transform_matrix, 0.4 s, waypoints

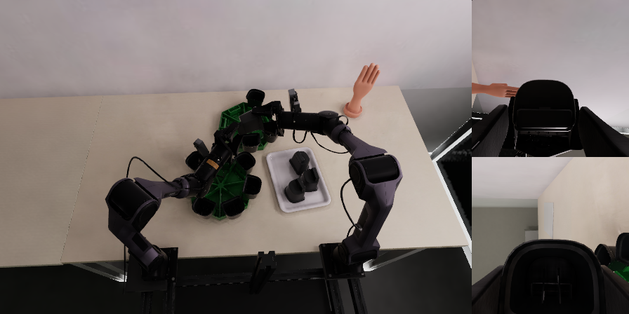R 403 -33 265, 24 95 -20, 0 -21 -98, 74. L 361 39 250, 82 -56 10, 2 20 98, 62. Camera -178 41 1010, 50 0 -86, -1 -100 -1
right matrix: 0.971 -0.004 0.240 0.403 -0.236 -0.207 0.949 -0.033 0.046 -0.978 -0.202 0.265; gripper: 0.074
left matrix: 0.565 0.018 0.825 0.361 0.806 0.201 -0.557 0.039 -0.176 0.979 0.099 0.250; gripper: 0.062

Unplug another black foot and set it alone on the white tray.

right matrix: 0.971 -0.006 0.238 0.403 -0.234 -0.206 0.950 -0.032 0.044 -0.978 -0.202 0.265; gripper: 0.057
left matrix: 0.565 0.019 0.825 0.369 0.808 0.192 -0.557 0.035 -0.169 0.981 0.093 0.251; gripper: 0.027
